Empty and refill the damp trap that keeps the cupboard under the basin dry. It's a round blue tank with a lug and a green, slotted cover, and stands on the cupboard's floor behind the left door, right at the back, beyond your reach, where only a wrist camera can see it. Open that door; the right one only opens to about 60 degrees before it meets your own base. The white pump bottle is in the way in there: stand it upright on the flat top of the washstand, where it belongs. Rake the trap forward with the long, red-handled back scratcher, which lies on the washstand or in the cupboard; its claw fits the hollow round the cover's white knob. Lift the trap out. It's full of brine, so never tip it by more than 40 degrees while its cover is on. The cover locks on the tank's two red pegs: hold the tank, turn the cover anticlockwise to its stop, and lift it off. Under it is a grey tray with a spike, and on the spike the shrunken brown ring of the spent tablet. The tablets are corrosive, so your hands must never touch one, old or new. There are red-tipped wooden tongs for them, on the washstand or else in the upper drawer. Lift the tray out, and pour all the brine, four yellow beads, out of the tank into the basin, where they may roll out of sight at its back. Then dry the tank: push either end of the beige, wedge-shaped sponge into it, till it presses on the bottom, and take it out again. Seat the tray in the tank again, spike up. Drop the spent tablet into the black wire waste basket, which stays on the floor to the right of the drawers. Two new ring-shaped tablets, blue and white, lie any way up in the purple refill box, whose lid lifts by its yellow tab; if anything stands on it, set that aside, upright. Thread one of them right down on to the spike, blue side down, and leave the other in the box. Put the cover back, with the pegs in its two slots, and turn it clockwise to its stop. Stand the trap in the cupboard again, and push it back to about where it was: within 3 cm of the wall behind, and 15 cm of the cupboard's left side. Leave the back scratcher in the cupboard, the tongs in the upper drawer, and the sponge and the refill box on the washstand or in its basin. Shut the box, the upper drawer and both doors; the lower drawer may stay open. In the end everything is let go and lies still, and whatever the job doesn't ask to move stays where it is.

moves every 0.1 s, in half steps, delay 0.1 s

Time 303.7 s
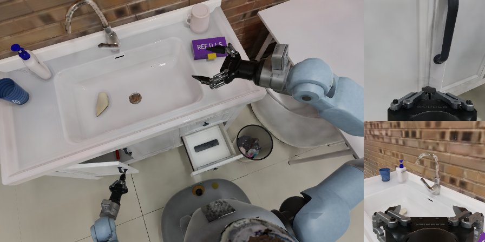C573 R511633342415534539541499591103e655644286 L425784271505556582600502493000e459711135

L492500557
L497500533503498499500
L495500524
L495504524
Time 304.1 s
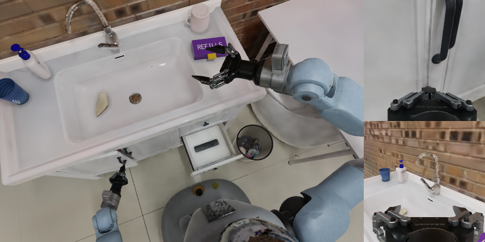C573 R511633342415534539541499591103e655644286 L424784280503555584600502495000e457716141

L495502517
L496500516502498501500
L494502515
L495502517
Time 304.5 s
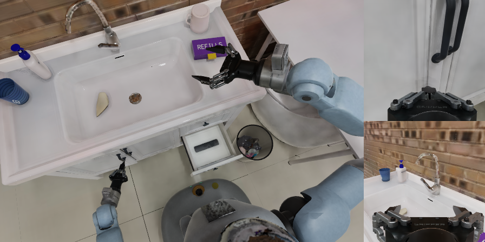C573 R511633342415534539541499591103e655644286 L423784284502554584600502496000e457718144

L495502511
L496502509
L496502509
L495502511
